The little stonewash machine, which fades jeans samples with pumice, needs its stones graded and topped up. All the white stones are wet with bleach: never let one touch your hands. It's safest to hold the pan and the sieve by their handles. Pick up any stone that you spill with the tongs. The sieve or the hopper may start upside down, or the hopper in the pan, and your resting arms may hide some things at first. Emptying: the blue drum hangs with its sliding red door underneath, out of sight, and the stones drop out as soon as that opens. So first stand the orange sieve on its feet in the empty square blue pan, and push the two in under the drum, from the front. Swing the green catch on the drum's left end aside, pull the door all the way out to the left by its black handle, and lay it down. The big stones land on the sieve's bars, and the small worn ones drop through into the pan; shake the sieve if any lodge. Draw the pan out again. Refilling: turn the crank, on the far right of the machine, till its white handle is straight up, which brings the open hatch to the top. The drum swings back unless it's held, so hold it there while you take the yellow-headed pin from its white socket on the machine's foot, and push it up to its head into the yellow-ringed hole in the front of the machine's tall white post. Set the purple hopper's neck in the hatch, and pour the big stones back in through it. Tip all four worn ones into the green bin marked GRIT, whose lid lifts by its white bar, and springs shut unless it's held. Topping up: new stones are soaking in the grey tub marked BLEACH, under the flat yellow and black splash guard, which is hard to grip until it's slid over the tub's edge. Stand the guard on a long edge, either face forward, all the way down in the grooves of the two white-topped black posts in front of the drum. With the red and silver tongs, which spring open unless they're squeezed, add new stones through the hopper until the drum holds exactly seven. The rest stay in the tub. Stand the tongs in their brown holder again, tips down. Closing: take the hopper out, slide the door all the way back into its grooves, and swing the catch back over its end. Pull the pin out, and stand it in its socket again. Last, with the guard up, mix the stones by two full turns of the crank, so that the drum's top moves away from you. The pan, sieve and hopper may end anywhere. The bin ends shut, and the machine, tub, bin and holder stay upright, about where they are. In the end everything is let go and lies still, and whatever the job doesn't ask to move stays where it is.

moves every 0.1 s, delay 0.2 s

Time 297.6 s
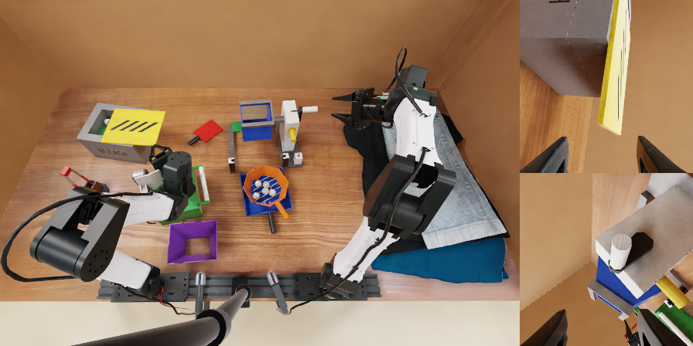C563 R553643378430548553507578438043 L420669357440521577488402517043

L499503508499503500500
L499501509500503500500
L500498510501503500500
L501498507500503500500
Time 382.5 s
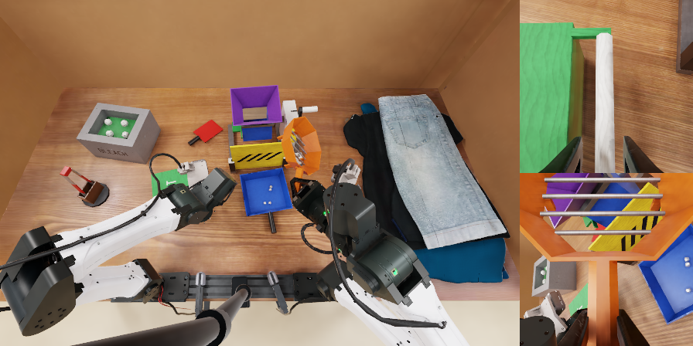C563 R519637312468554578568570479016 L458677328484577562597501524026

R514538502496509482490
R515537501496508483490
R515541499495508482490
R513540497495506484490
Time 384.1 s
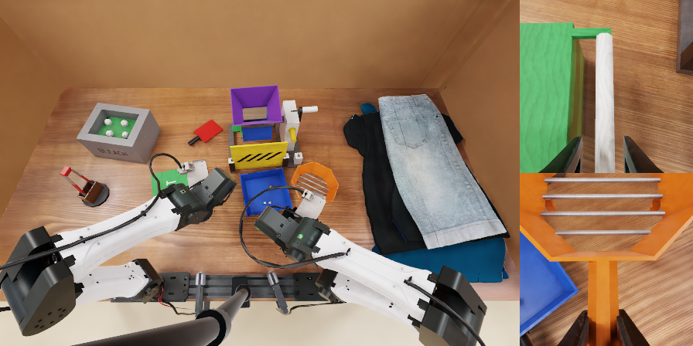C563 R531683311527573563588507454016 L458677328484577562597501524026

R515522496498502492490
R514517495499502493490
R512515496499502495490
R511515496499501496490
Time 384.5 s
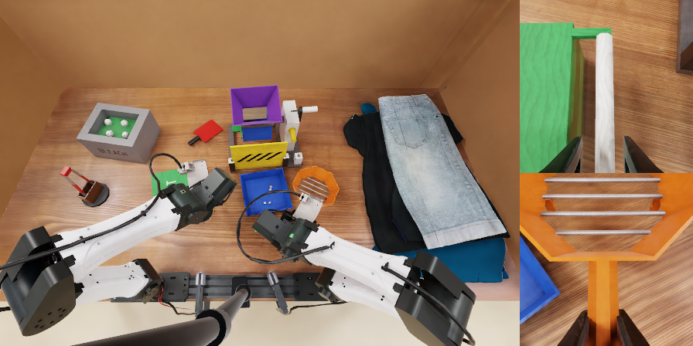C563 R532688311531572562588502452016 L458677328484577562597501524026

R511515495499501496490
R512516494499501496490
R512516494499501496490
R512512495499500496490
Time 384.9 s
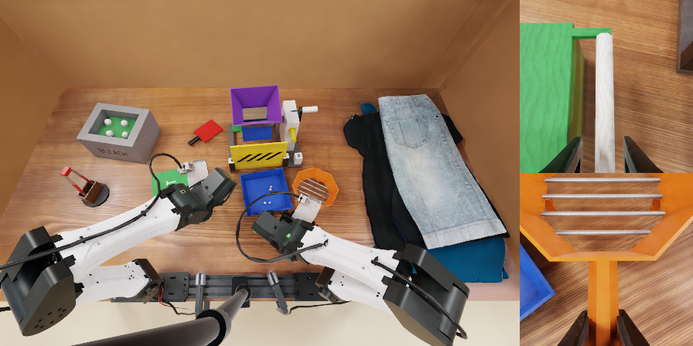C563 R532691311532572562587503452016 L458677328484577562597501524026

R512509494499500496490
R511507495499500496490
R511506495499500496490
R511506495499500496490
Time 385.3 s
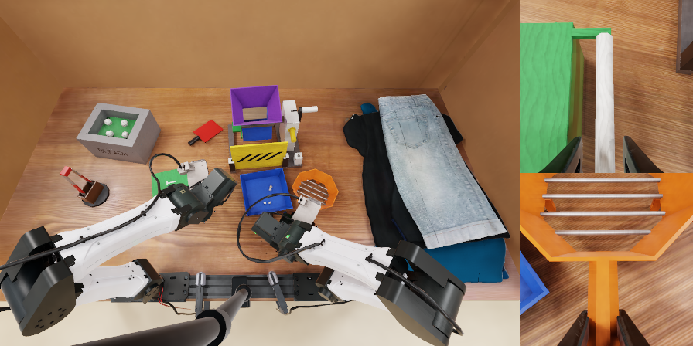C563 R532693311532572562587503451016 L458677328484577562597501524026

R511506495499500496490
R511506495499500496490
R511506495499500496490
R508505496499500497490
R505504497
R503504497
R502504497
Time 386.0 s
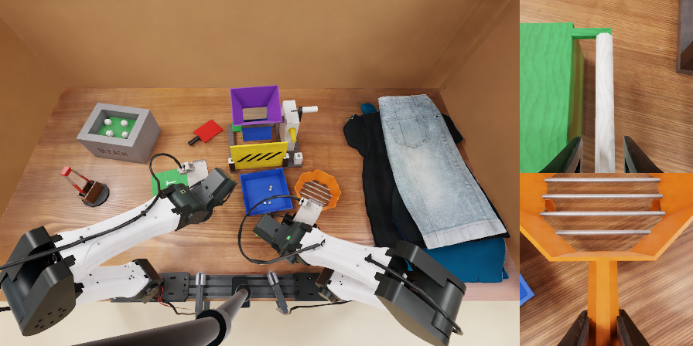C563 R534693311535570562587500451016 L458677328484577562597501524026

R502503497
R502503497
R502503497
R502503497
R502503497
R502503497
R501503498
R501503498
R500503498
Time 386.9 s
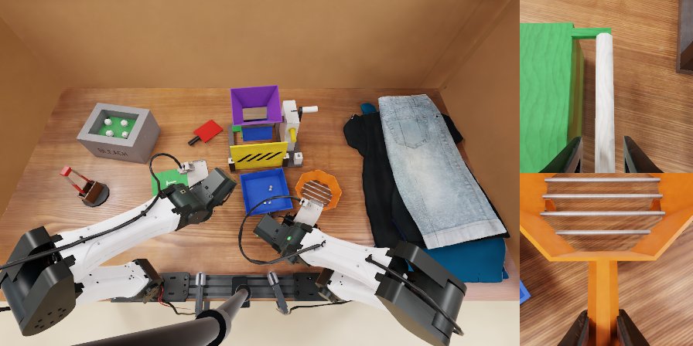C563 R535693311535570562587500451016 L458677328484577562597501524026

R500503498
R500503498
R500503498
R500503498
R500503498
R501503498
R500503498
R500503498
R500503498
R501503498498500500525
R501503498498500500525
R500502499499500500518
R498500501
R498499501
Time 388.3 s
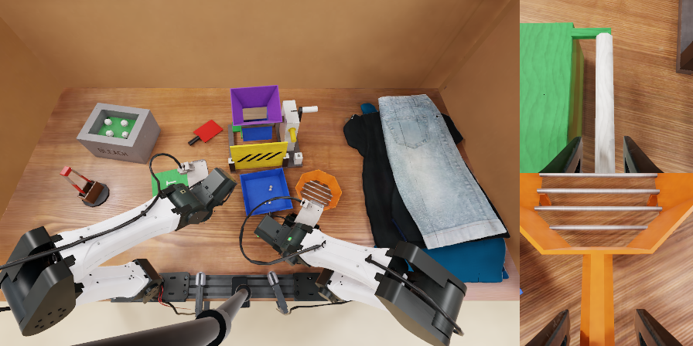C563 R535694310535571561587499451039 L458677328484577562597501524026

R498498501
R488482492501500502500
R477466482501500504500
R465459481503497509500
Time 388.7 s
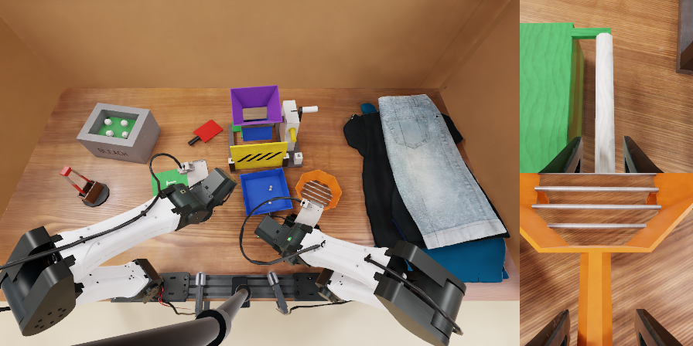C563 R536694307537571559588493453039 L458677328484577562597501524026

R459461482505495515500
R465476485501490513500
R469486489498486512500
R472491491496482508500
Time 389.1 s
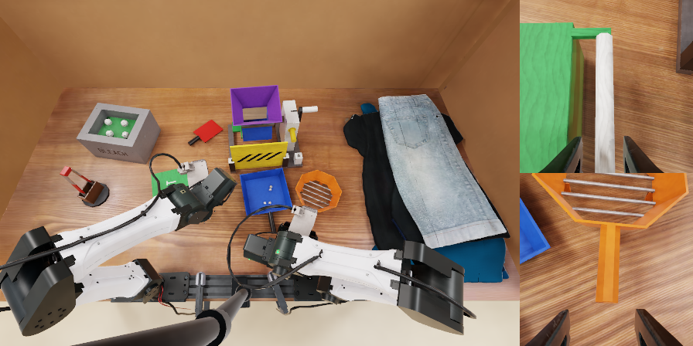C563 R528684300529572563593494463039 L458677328484577562597501524026

R473492491494478505500
R473494491494476502500
R475495490494475500500
R476496489494474499500
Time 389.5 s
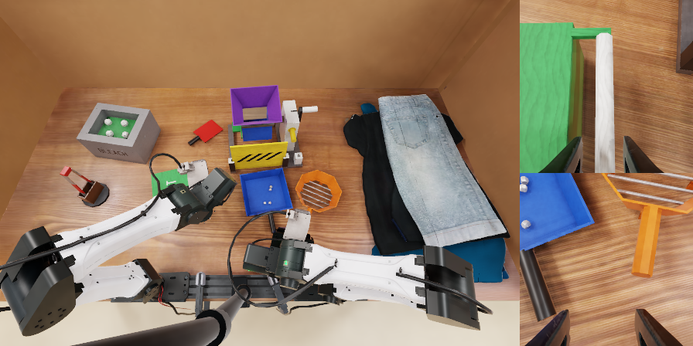C563 R521683297512577563598500481039 L458677328484577562597501524026

R477497489493473499500
R482503496495479499500
R488509501496485498500
R493511504498490498500
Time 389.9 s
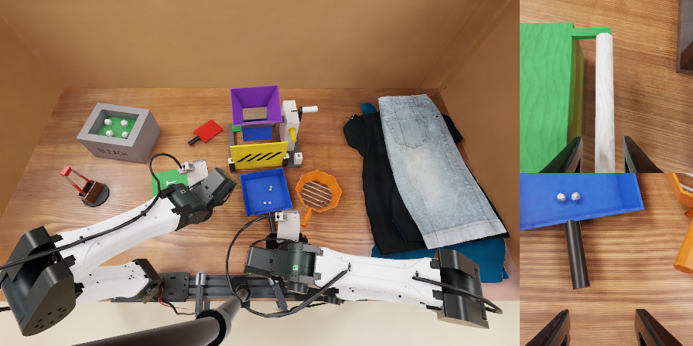C563 R513683295496580560600501505039 L458677328484577562597501524026

R495509505498493498500
R496507504499495498500
R495506504499496499500
R495505505499496500500
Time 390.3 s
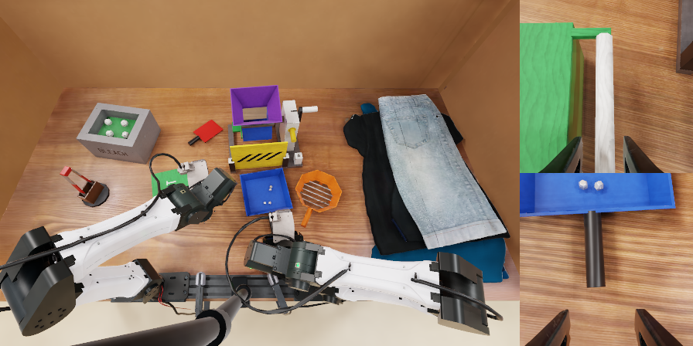C563 R512687296493582558599500513039 L458677328484577562597501524026

R496505506499497500500
R496504505499497500500
R497502502
R497500501
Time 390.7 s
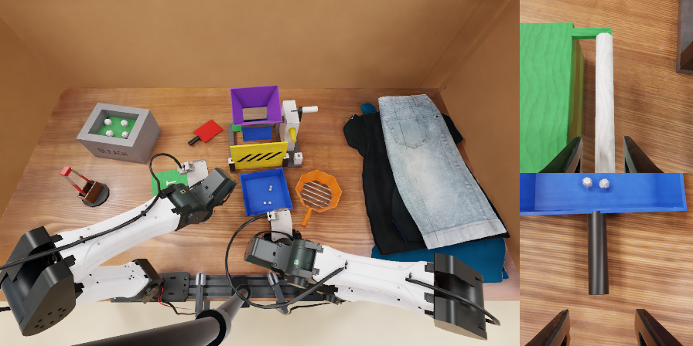C563 R511689297492582556599499515039 L458677328484577562597501524026

R497498502
R496497502
R496497502
R496497502
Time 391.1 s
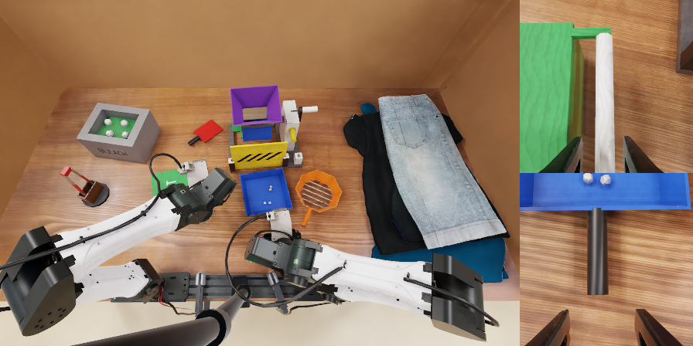C563 R512690297492582556599499516039 L458677328484577562597501524026

R496497502
R496497502
R497497502
R497497501
R497497501
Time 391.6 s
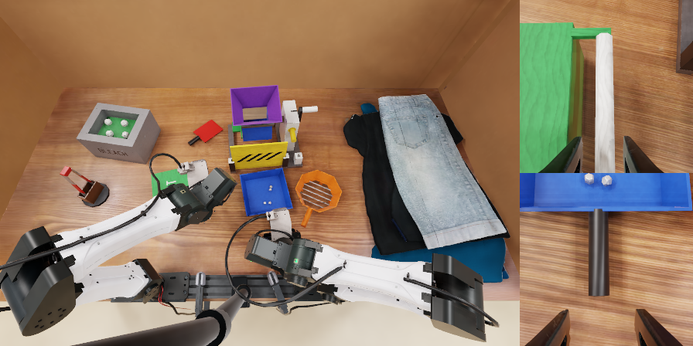C563 R511690297492582556599499516039 L458677328484577562597501524026

R497497501
R497497501
R497497501
R497497501
R497497501
R498497501
R498497501
R498497501
R497497501
R497497501
R498497501
R498497501
R498497501
R498497501
R496506507 L499506507
R494512513 L497511513
R499519512 L495516513
R507522507499497495500 L494519508497501502500
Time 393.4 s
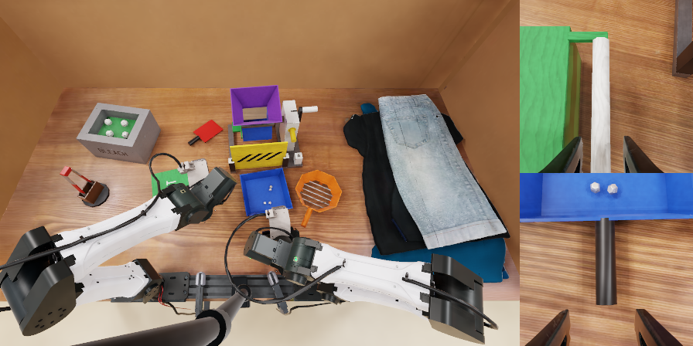C563 R508690301488581558599504515039 L459677332485576564597498525026

R508522503498497495500 L495518505496501502500
R507519502498497495500 L495516503497501502500
R507518501498498495500 L495515503497501502500
R507517500498498496500 L495514502497501502500
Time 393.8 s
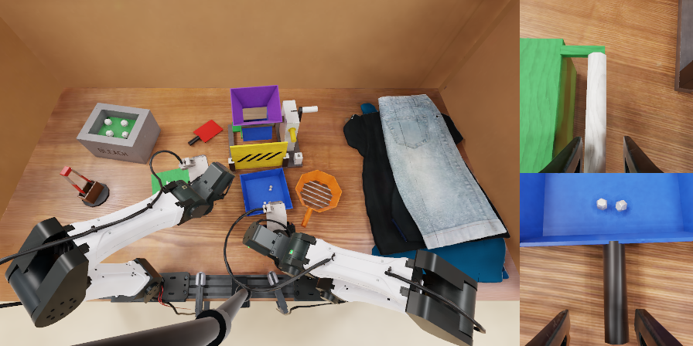C563 R507694304488581558599504516039 L458680334485576563597498525026

R508516500498499496500 L496514502497501501500
R508516500498499496500 L496514501497501501500
R507516500498499497500 L496514501497501501500
R508513498498499497500 L496513500497501502500
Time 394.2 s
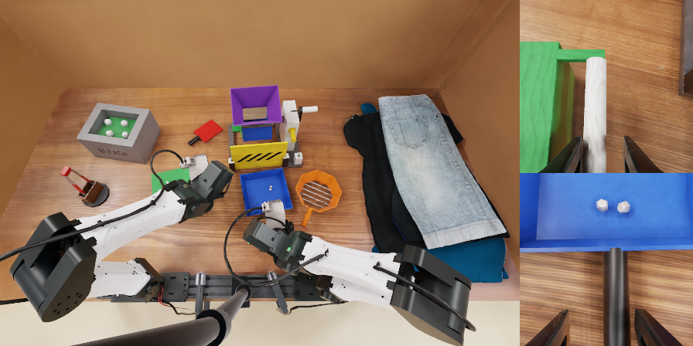C563 R507696306488581558599503516039 L458682336485576563597498525026

R508511496498499496500 L497510498497501502500
R508509495498499497500 L497509497497501501500
R507509495498500497500 L497507497
R507508496498500498500 L497507497
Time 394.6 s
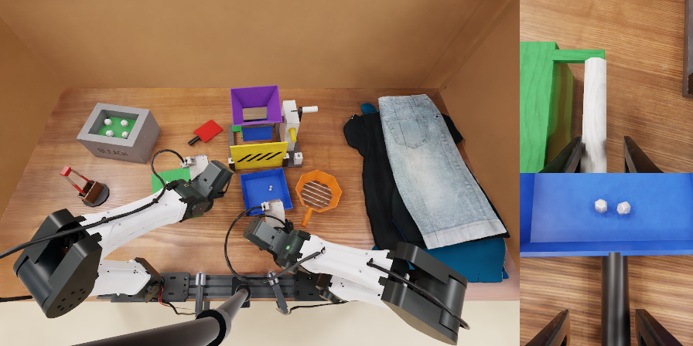C563 R507698307488581557599502517039 L457684337485576563597499525026

R507508496 L497507497
R507507496 L497507498
R507507495 L497507497
R507507496 L497507497
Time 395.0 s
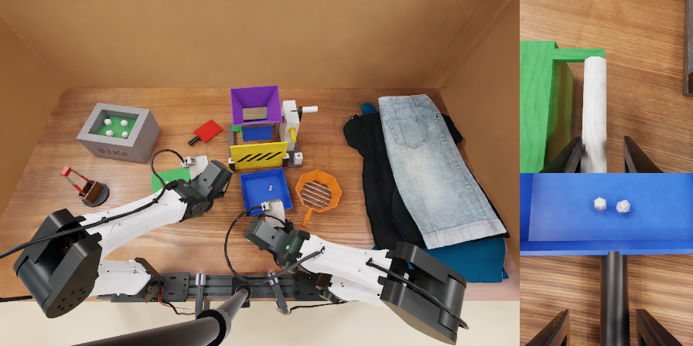C563 R507698307488581557599502517039 L457684337485576563597499524026

R507507496 L497507497
R507507496 L497506498
R507507495 L498506498
R507507495 L498506498
R505506496 L498506498
R504504497 L498506498
R504504497 L498506498
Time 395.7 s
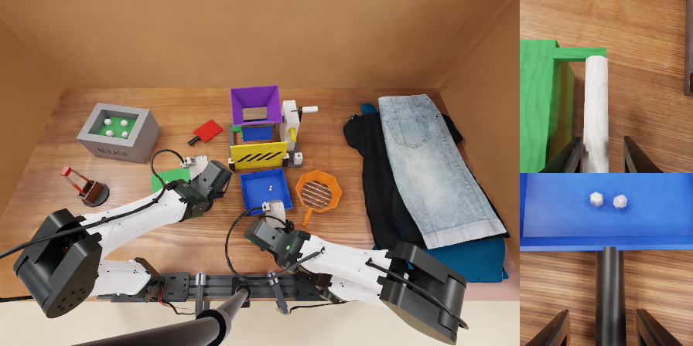C563 R508699306489582557599502517039 L457684337485577563597499524026

R504504497 L498506498
R504504497 L498504498
R504504497 L499502499
R503504497
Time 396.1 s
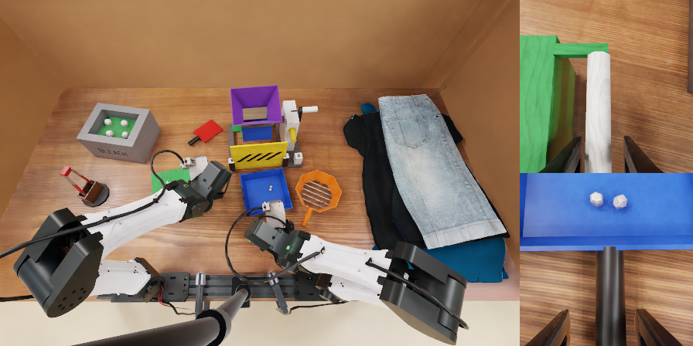C563 R508699306489582557599502517039 L457685336485577562597500524026

R502502498
hold
hold
hold
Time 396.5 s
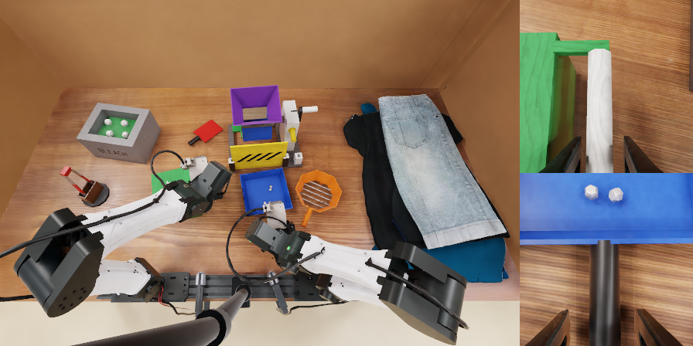C563 R509699306490582556599501517039 L457686336485577561597500524026

R500501499500500499460
R501501499500500499460
R501501499500500500485
R501501500500500499485
R501501500500500499485
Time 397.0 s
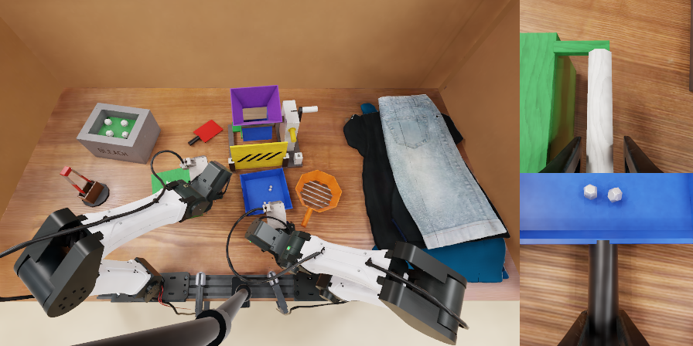C563 R509699306490582556599501517016 L457686336485577561597500524026

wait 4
L500500500500500500495
L500500500500500500495
L500500500500500500492
L500500500500500500492
L500500500500500500492
L500500500500500500493
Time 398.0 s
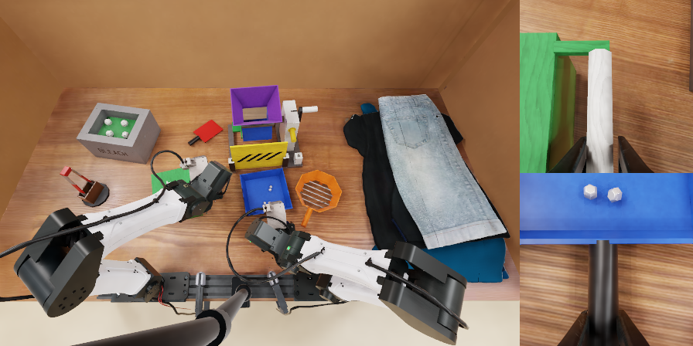C563 R509699306490582556599501517016 L457686336485577561597500524016

L501500500500500500494
L501500500500500500495
L501500500500500500495
L501500500500500500506
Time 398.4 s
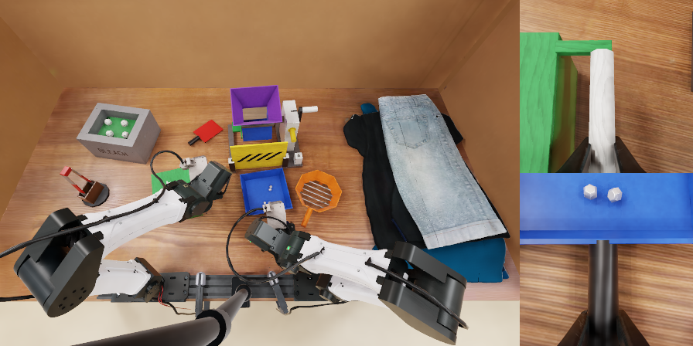C563 R509699306490582556599501517016 L456686336485578561597500524014

hold
hold
hold
R501490499 L500484500
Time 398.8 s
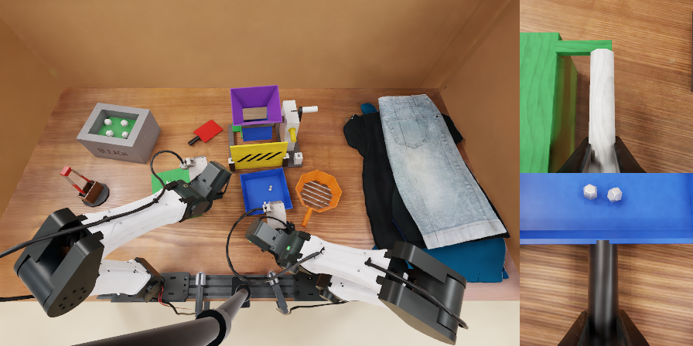C563 R509699306490582556599501517016 L456686336485578561597500524014

R501480499 L498468500
R498480501 L496454501
R492484504502500504490 L495445502504499497500
R490487505503500505490 L496458503505499497500
R490487505503500505490 L492459502505499497500
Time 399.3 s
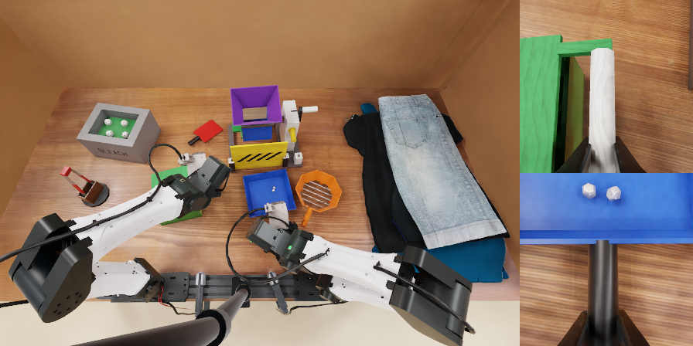C563 R512698304494584554599496517016 L455677335483579559597503523014

R490487505503500505490 L488456500504499497500
R490487505503500505490 L490458502505499496500
R490487505503500505490 L486459500505499496500
R490487505503500505490 L481459498504499497500
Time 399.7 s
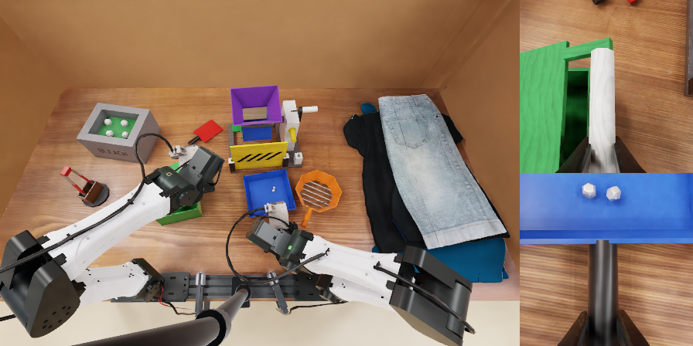C563 R512698304494584554599496517016 L452667334483579559597503523014

R490487505503500505490 L483463499504499497500
R490488505502500505490 L479464498504499497500
R493491504502500504490 L474464496504499498500
R496495502 L477468497504499498500
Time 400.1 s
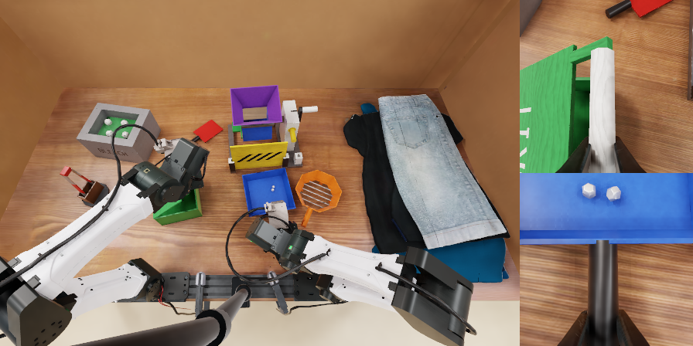C563 R510696305492583556599499517016 L447660333484579559597502523014

R498497502 L472471496504499499500
R498498501 L467472494504499500500
R498498501 L471475495504499501500
R498498501 L467479494503500502500
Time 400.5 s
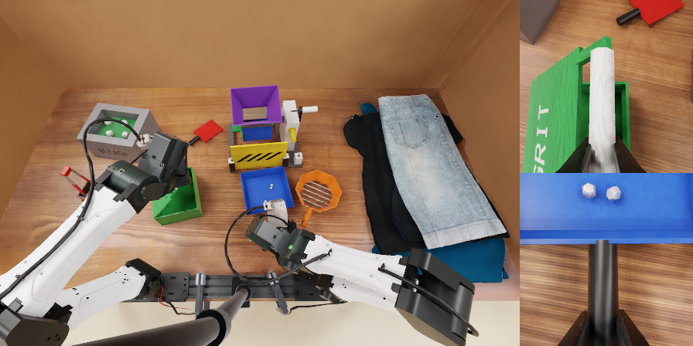C563 R510695305491582556599500517016 L439653331487579559597498524014

R498498501 L462481492503500503500
R498498501 L466484493502500504500
R498498501 L467490493502500505500
R498498501 L468493494501500504500
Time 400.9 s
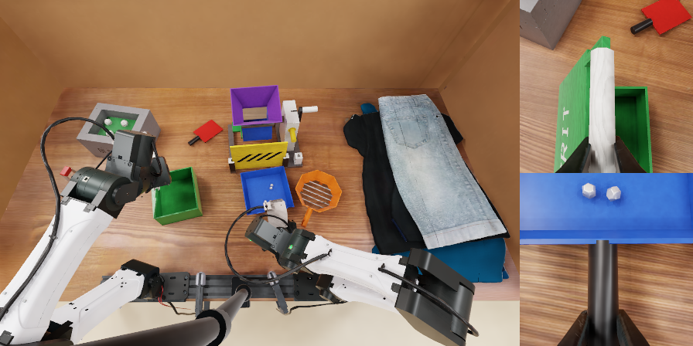C563 R510695305491582556599500517016 L430648329488579561597496524014

R499498501 L466495493501500504500
R499498501 L476497495500500505500
R499498501 L481500496500501504500
L483501496500500503500
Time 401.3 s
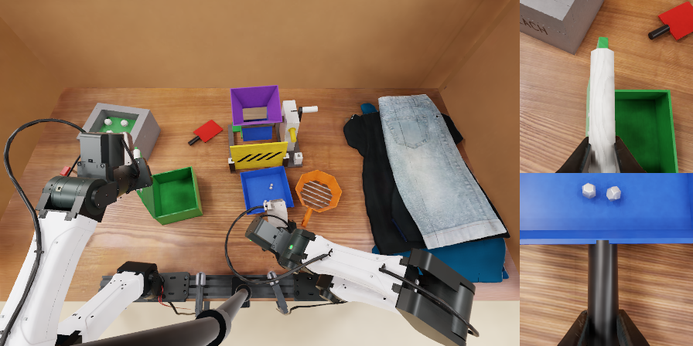C563 R509695306490582556599500517016 L421646327487578561597497524014

L483502495
L485502496
L487502496
L489503497
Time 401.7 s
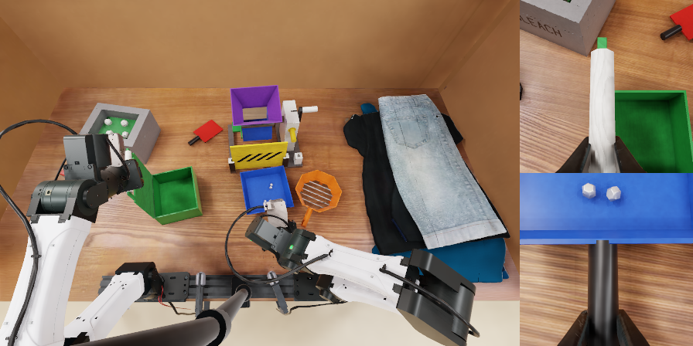C563 R509695306490582556599500517016 L416646326486578561597499524014

L490503497
L491503497
L493502498
L496502499
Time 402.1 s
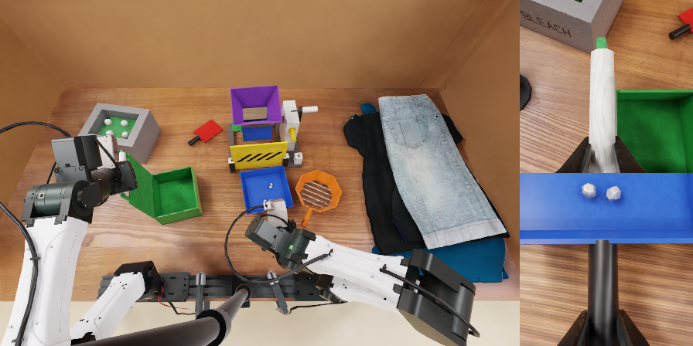C563 R509695306490582556599501517016 L413647325485578561597500524014

L498502499
L499502499
L499501499
hold
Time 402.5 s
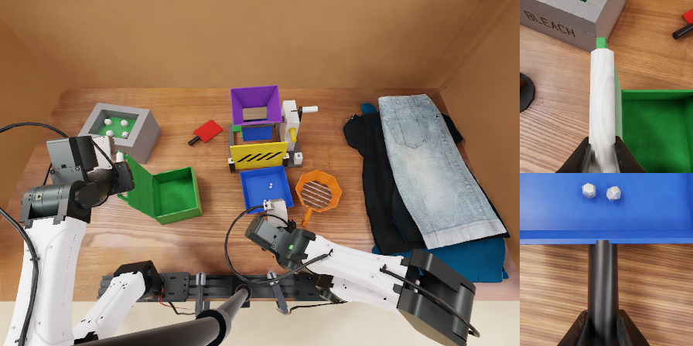C563 R509695306490582556599501517016 L412647325485578561597500524014

hold
hold
L499501500
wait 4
R497487496500492498490
R494474493500484497490
R490463491501478496490
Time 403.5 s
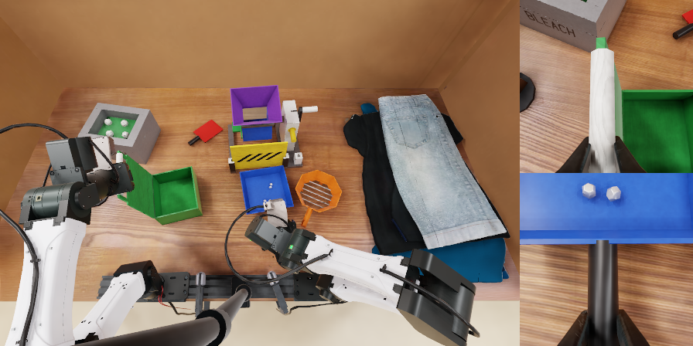C563 R510692305490582556598499519016 L412647325485578561597500524014

R488461490502474496490
R488463488501472494490
R488463487501471493490
R487463488501471493490
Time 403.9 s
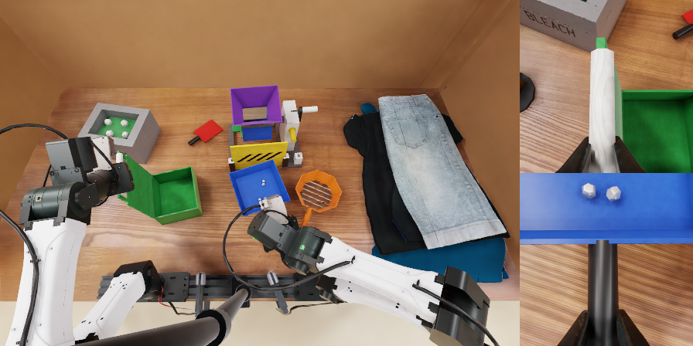C563 R507679302480582553591496541016 L412647325485578561597500524014

R486462489501470493490
R486461491501470493490
R486459493501470492490
R487460504501472489490
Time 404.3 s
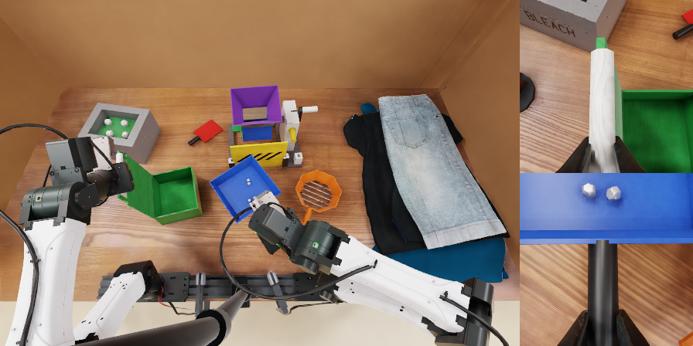C563 R504666300472583549578490561016 L412647325485578561597500524014

R487462514501473487490
R489474526500477487490
R490486533500480488490
R492497529499484490490
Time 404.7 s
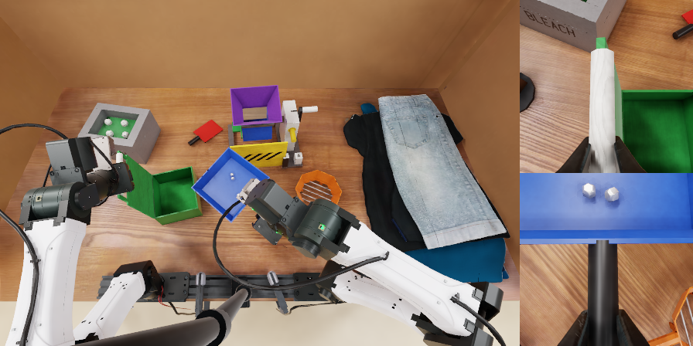C563 R501651305471585544562481576016 L412647325485578561597500524014

R489505528498483491490
R484508529498482493490
R483510528498484494490
R480512528498483495490
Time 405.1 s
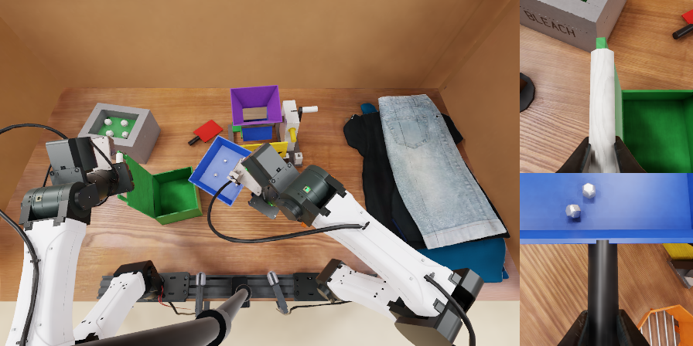C563 R499650317476588542550474583016 L412647325485578561597500524014

R477513529498482496490
R478512527498483497490
R477515527497483497490
R476515529497482497490
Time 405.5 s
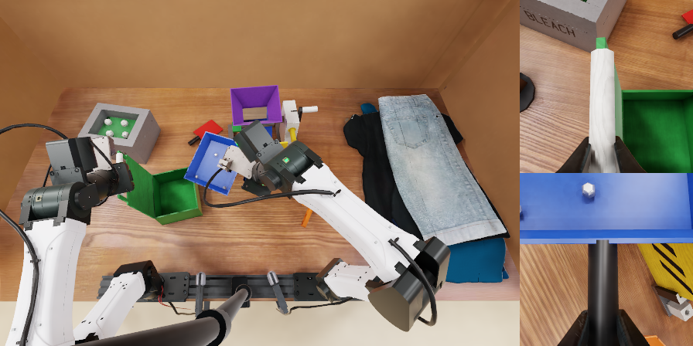C563 R494653328476589538536471589016 L412647325485578561597500524014

R476515527497483498490
R476513522500484494490
R475509519502484492490
R477503512506487488490
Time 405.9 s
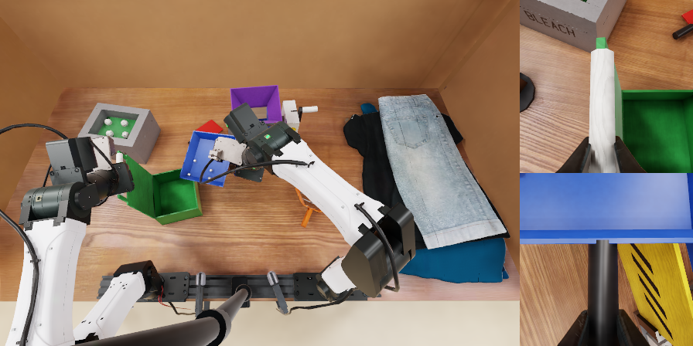C563 R488657338476591535522470593016 L412647325485578561597500524014

R482501502508490485490
R486496495509493483490
R488492496511496482490
R488490497513497482490
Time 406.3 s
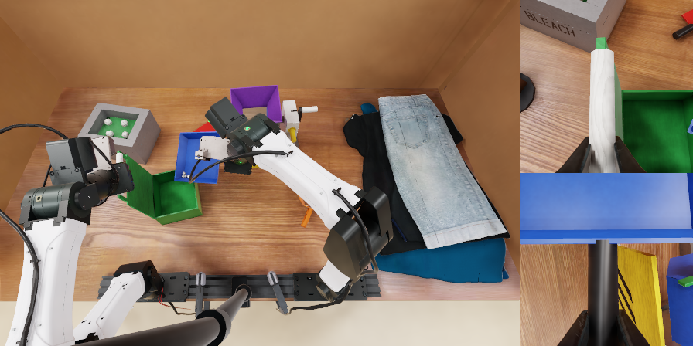C563 R481655340483590539506461592016 L412647325485578561597500524014

R488489497514498483490
R490490496515498483490
R490491496516498484490
R492493495517498486490
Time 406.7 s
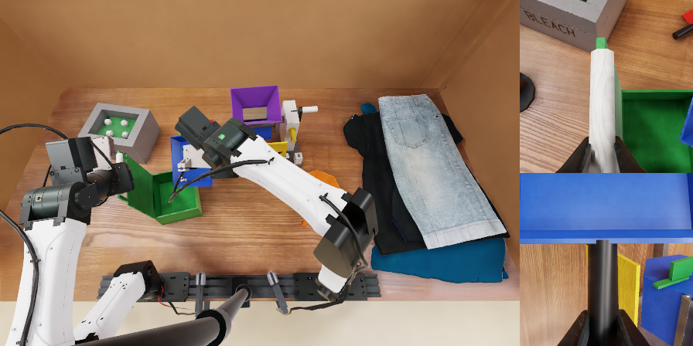C563 R476649337494586551493448585016 L412647325485578561597500524014

R493494494518497487490
R495496493519497488490
R498499491519496488490
R503500488519496489490
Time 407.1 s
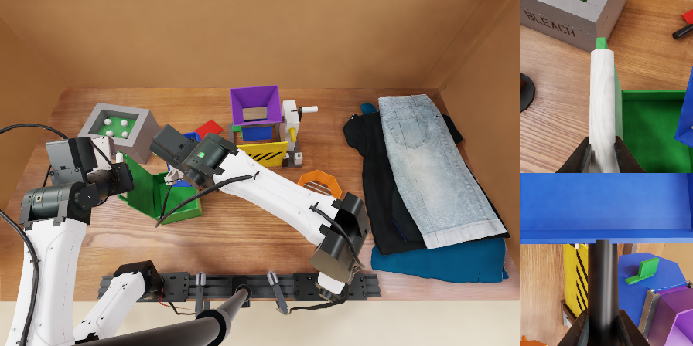C563 R469645334500574568481433572016 L412647325485578561597500524014

R505494488520495491490
R508492487521495492490
R509494487521494492490
R511499487521494491490
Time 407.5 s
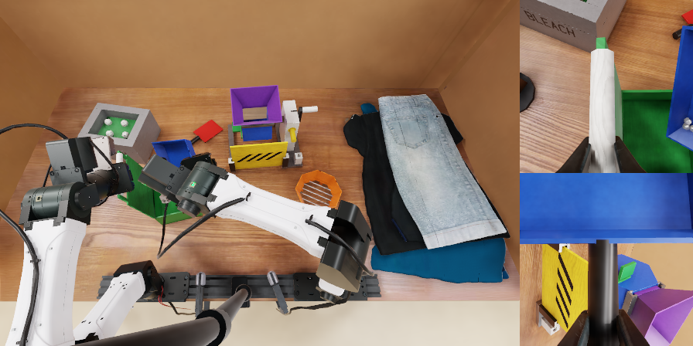C563 R467644330497561579474423558016 L412647325485578561597500524014

R512501488521494490490
R514504488521494490490
R515505488520494490490
R518508488520494490490
